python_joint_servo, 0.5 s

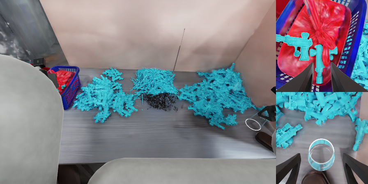R joints 17 62 31 -98 24 49 -47, 445 -552 106, 49 9 -87, 18 -98 0, 65. L joints -39 66 -48 -76 89 20 12, 565 489 174, 65 18 -73, 30 -95 3, 26. Torso joints 599. Base. Camera 64 59 642, 69 0 -72, 1 -100 0
right.servo_j([0.292, 1.082, 0.533, -1.708, 0.414, 0.848, -0.818])
right.gripper.move(0.065)
left.servo_j([-0.689, 1.154, -0.829, -1.328, 1.562, 0.348, 0.205])
left.gripper.move(0.026)
torso.move(0.599)
base.move(0.000, 0.000, 0.000)

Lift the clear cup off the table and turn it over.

right.servo_j([0.252, 1.038, 0.456, -1.626, 0.383, 0.770, -0.802])
left.servo_j([-0.742, 1.194, -0.887, -1.365, 1.599, 0.351, 0.229])
